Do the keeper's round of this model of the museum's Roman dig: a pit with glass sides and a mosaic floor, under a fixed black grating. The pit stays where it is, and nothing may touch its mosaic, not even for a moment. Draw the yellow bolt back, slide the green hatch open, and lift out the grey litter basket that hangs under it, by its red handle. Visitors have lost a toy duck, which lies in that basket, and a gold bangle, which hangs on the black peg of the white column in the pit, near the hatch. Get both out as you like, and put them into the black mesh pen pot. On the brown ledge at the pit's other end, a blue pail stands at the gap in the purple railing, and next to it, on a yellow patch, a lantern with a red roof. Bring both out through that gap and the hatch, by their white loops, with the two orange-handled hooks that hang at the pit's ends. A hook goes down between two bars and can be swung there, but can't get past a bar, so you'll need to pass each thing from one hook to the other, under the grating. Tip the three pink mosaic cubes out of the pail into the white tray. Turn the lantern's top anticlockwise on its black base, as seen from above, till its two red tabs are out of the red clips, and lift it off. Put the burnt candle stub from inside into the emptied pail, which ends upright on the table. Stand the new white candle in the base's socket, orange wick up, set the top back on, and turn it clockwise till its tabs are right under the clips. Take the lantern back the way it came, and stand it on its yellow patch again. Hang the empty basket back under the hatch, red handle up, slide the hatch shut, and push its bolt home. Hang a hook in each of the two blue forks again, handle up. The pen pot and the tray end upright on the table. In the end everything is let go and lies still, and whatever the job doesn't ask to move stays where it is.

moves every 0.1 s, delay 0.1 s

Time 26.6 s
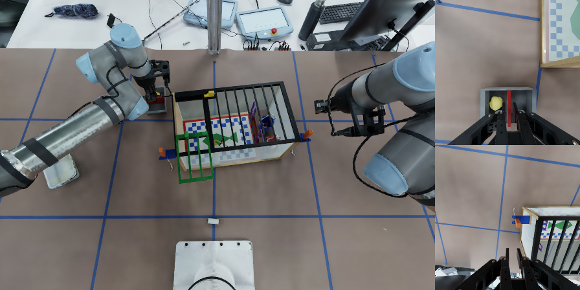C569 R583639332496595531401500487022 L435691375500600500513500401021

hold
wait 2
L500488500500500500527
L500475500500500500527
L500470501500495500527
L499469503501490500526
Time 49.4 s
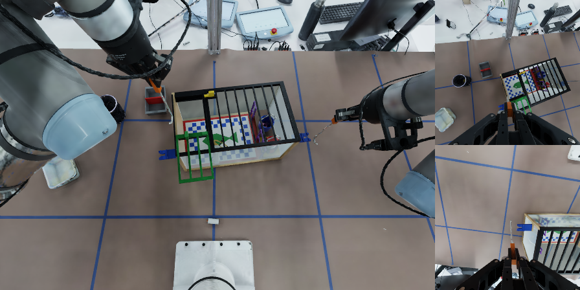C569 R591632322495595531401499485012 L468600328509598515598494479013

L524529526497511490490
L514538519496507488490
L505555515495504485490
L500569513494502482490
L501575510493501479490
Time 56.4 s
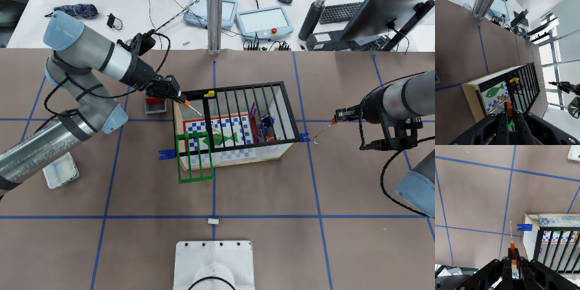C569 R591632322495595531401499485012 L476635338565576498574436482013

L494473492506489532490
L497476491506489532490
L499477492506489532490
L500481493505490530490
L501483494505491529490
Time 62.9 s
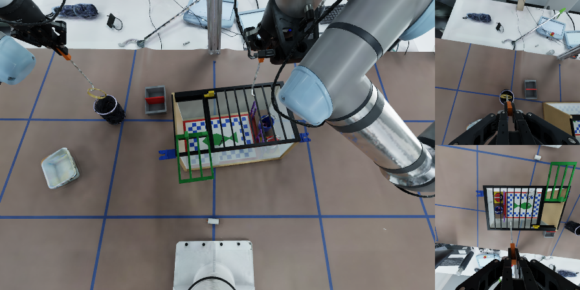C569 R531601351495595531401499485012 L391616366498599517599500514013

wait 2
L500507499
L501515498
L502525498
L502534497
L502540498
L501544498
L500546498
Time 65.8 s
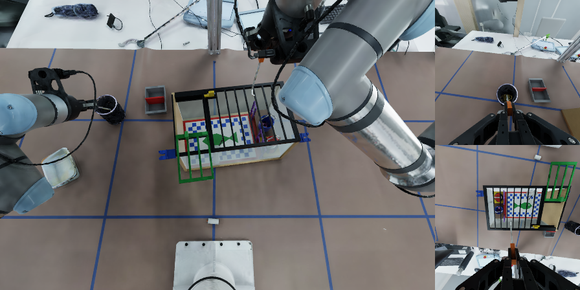C569 R531601351495595531401499485012 L394652344492581557599500514013

R503541502 L497496520499500500490
R497545501501501494490 L497486519494500500490
R490546500501501489490 L497477520489500499490
R484549499502501482490 L496465526483500498490
R481552499503500477490 L495455532478500497490
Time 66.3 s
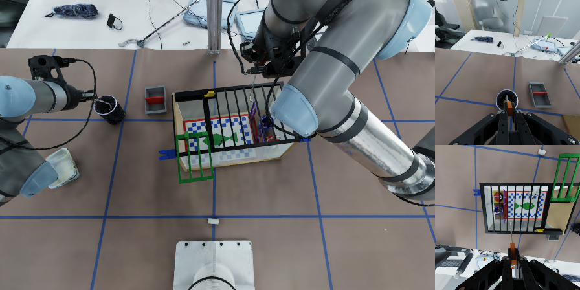C569 R529613351500595531401505486012 L393648352492585553599500514013

R477553498505500468490 L497441537474500496490
R475554497506500460490 L499430540473500496490
R482553498506500460490 L501429537475500496490
R489551498505499462490 L503431534477500496490
R497543499504499471490 L504442527482500497490
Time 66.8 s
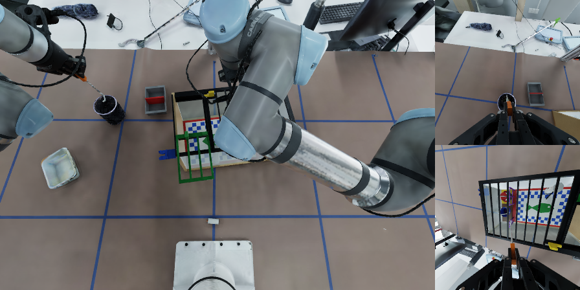C569 R524628351529589535407536487012 L392633362495595531599501514013

R503536500503499478490 L503453522485500497490
R504524500502499486490 L503468515490500498490
R504515500501500492490 L501480509494500499490
R502508500500500496490 L501489505497500499490
R501504500 L500494502
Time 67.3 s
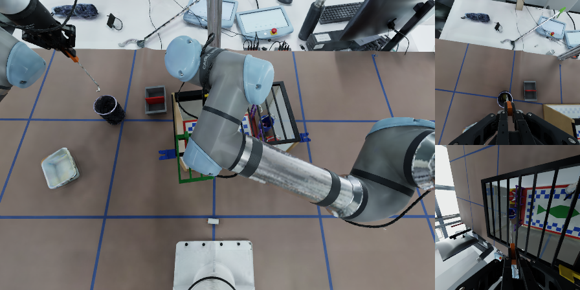C569 R524638351548579538418556488012 L393619368497599517599500514013

L500497501
hold
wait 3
R502504499501500496490
R503508499502500493490
R506512499502500489490
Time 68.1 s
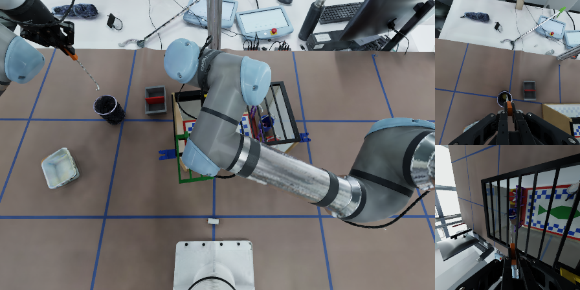C569 R524639351550578538419558488012 L393619368498599516599500514013

R509515500503500487490
R508513497502500489490
R507509494502500492490
R506505486501500495490
R505502479
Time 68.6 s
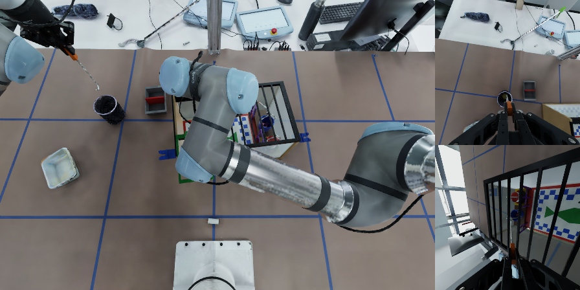C569 R526643350557572540425566489012 L393619368498599516599500514013

R502498477500500500490
R499494476
R495494481500500498490
R492494486501500495490
R488494491502500490490
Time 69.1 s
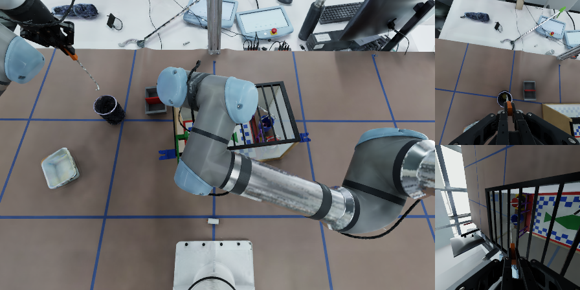C569 R526642343559570540427567489012 L393619368498599516599500514013

R484493495503500487490
R485495497503500485490
R485496498503500484490
R489498499502500488490
R492499499501500491490
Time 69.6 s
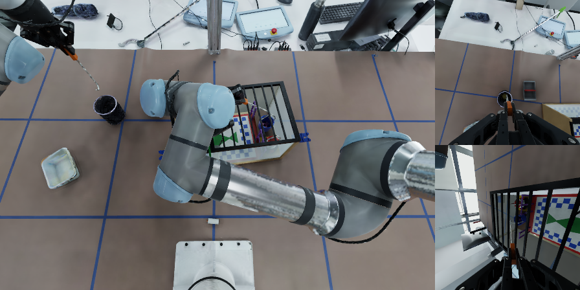C569 R522640342567562541436576491012 L393619368498599516599500514013

R496499500501500495490
R498499500
hold
hold
hold
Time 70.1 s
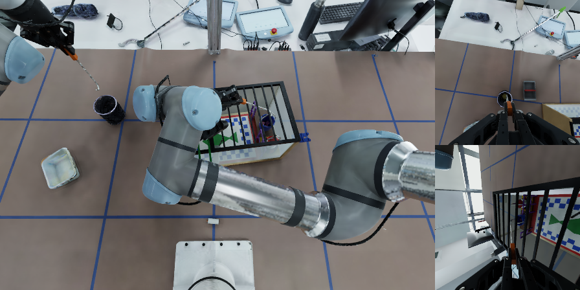C569 R521640342571557542440580492012 L393619368498599517599500514013

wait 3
R499498500500500502490 L507495501
R497495500499500504490 L514490502
R496490500498500510490 L528480504
R495485500498500514490 L541472505
R499479501497501521490 L557462506
R502475501496501526490 L570455506
R507472501495500532490 L580456499
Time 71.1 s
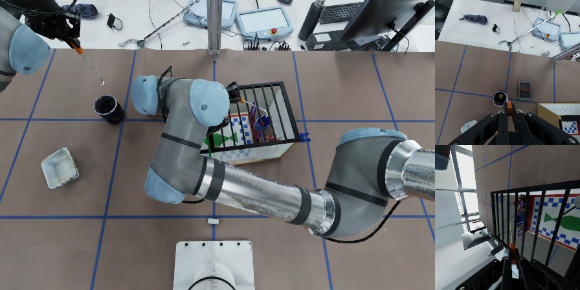C569 R519636341562567540430571490012 L404611370498599517599500514013

R512470502495500537490 L586459492
R520470503494500542490 L591470479
R527470504494499546490 L593480468
R535475505493499550490 L596488458
R541479505493499553490 L597493451
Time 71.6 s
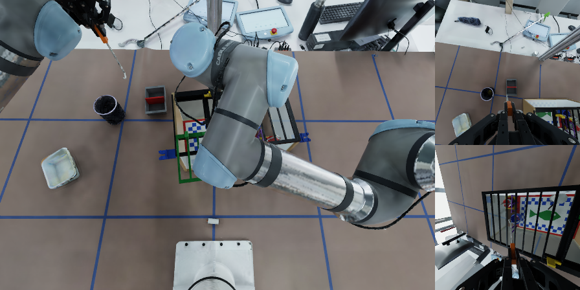C569 R523629342534587536409540488012 L428601367498599517599500514013

R543487504493499554490 L598496447
R545493503493499553490 L598497445
R542500501493499550490 L594498447
R540506499494499547490 L589498449
R534511498494499543490 L577501456499500500490
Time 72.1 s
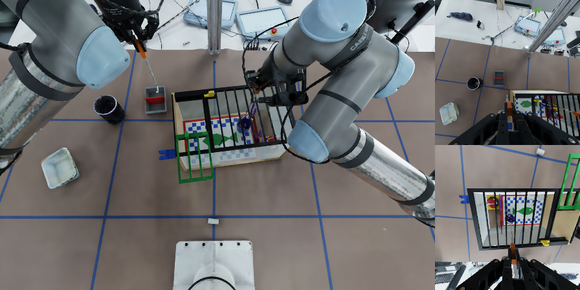C569 R535627344483594529402486487012 L457600352497599517599500514013

R530516497495499540490 L566504463
R525523496494499538490 L552513472
R521528494494499538490 L541522480
R513532492495499537490 L531536489
R507535490495499536490 L524548495
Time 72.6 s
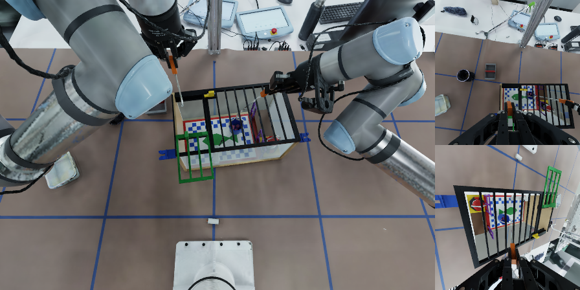C569 R542633344441577524419442489012 L476603341497599516599500514013

R501531490496499530490 L520558500500500499490
R497527489496499523490 L516566502500500498490
R497519492497499515490 L509562502501500489490
R498512495498500509490 L503556501502500482490
R499506497499500505490 L496550500504500472490
